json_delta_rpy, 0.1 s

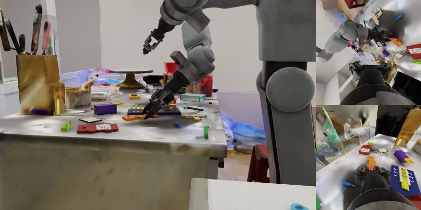R 469 145 23, 63 44 -65, 58 -82 0, 37. L 439 141 261, 46 -78 -43, 46 62 -64, 98. Camera 256 1110 236, 17 -97 -18, -99 -17 0

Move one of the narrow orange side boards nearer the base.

{"right": {"position": {"x": 0.0, "y": 0.1, "z": -1.2}, "grip": 0.00}, "left": {"grip": 0.98}}
